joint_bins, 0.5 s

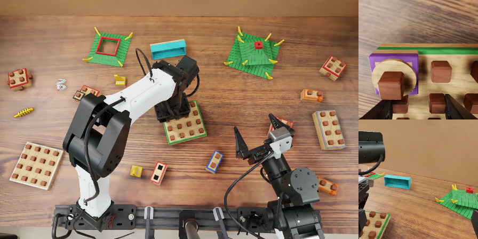R joints 13 1 2 -1 -9 -2, 229 -172 195, 93 36 0, 36 -93 4, 94. L joints -34 116 83 -59 0 -49, 307 50 48, -3 1 -100, 28 -96 -2, 45. Camera -7 14 837, 36 2 -93, 2 -100 -1

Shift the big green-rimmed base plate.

128 128 128 128 128 128 254 128 130 123 135 128 128 0
